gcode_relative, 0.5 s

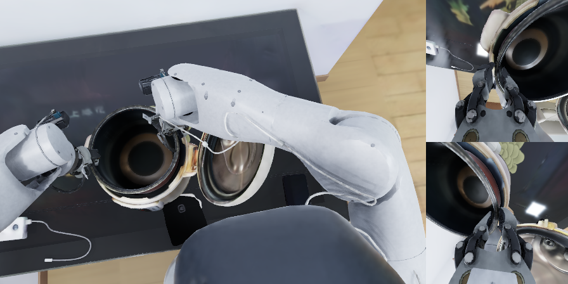R 447 102 282, 6 20 -98, 28 -94 -18, 14. L 391 321 282, 14 -1 -99, 29 -96 5, 13. Camera 189 33 1027, 27 -4 -96, -15 -99 0

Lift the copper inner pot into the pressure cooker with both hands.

T1 G91 G1 X-0.1 Y-0.2 Z-13.4 A0.0 B0.0 C0.0 S0.0
T2 G91 G1 X0.1 Y-0.1 Z-13.4 A0.0 B0.0 C0.0 S0.0
